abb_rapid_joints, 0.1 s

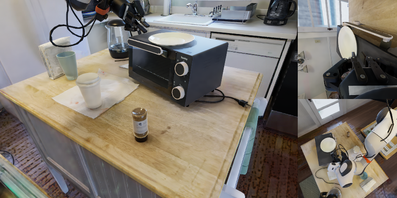R joints 7 34 2 -89 -59 96 34, 662 -128 247, -7 -86 -51, 4 51 -86, 22. Camera 14 -558 405, 70 46 -54, 53 -85 -4
MoveAbsJ [6.6,33.8,1.9,-88.6,-59.4,95.5,34.5], vmax, fine, tool0;
g_MoveTo 21.9;

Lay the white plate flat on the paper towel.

MoveAbsJ [6.2,34.8,1.8,-89.2,-59.7,96.9,35.5], vmax, fine, tool0;
g_MoveTo 22.2;
